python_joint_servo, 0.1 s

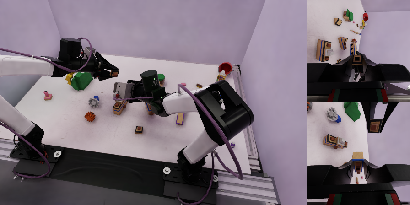R joints 45 74 30 24 -6 -63, 289 -40 153, 59 74 -32, 56 -9 82, 31. L joints -23 80 47 8 28 -73, 329 58 204, 59 -72 -37, 15 -35 93, 31. Camera -346 -219 727, 70 11 -71, 15 -99 0
right.servo_j([0.785, 1.288, 0.526, 0.427, -0.103, -1.103])
right.gripper.move(0.031)
left.servo_j([-0.394, 1.388, 0.825, 0.137, 0.486, -1.277])
left.gripper.move(0.031)

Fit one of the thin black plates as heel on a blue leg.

right.servo_j([0.825, 1.281, 0.512, 0.638, -0.102, -1.172])
right.gripper.move(0.019)
left.gripper.move(0.020)
